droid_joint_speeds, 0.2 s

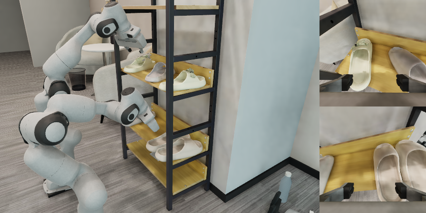R joints 3 -35 18 -148 9 147 68, 433 -87 439, 53 10 -84, -8 -98 -17, 78. L joints 45 -16 -50 -63 -1 83 19, 451 115 820, 51 14 -85, 32 -95 3, 78. Camera -172 -1080 1048, 51 77 -39, 83 -55 0

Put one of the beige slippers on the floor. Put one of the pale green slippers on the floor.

[-0.10, 0.41, 0.05, 0.07, -0.06, 0.34, -0.01, 0.00, 0.02, -0.03, 0.05, -0.34, 0.01, 0.29, 0.04, 0.00]
